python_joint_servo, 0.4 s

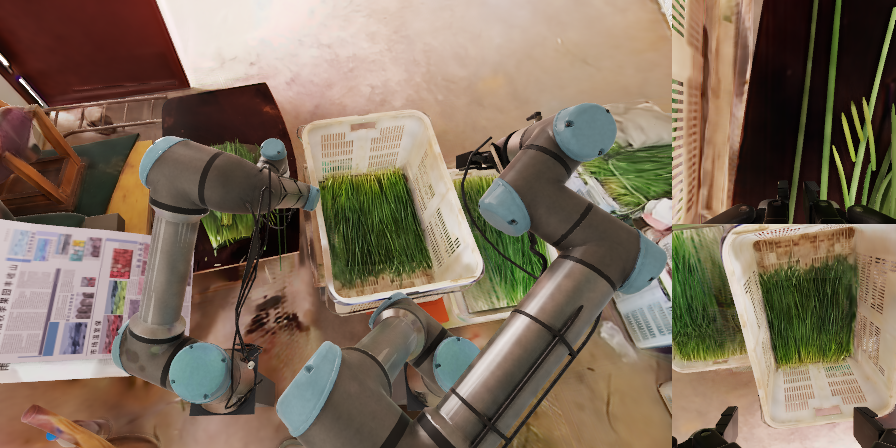R joints 46 -126 110 -94 -69 -41, 377 -326 606, 47 3 -88, -1 100 3, 88. L joints 68 -41 98 -148 -90 -31, 638 167 40, 0 0 -100, -17 99 0, 15. Camera -97 8 1248, 47 -3 -88, -2 -100 2
right.servo_j([0.799, -2.201, 1.928, -1.642, -1.211, -0.710])
right.gripper.move(0.088)
left.servo_j([1.194, -0.708, 1.714, -2.576, -1.571, -0.546])
left.gripper.move(0.015)

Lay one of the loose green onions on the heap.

left.servo_j([1.200, -0.635, 1.686, -2.621, -1.571, -0.541])
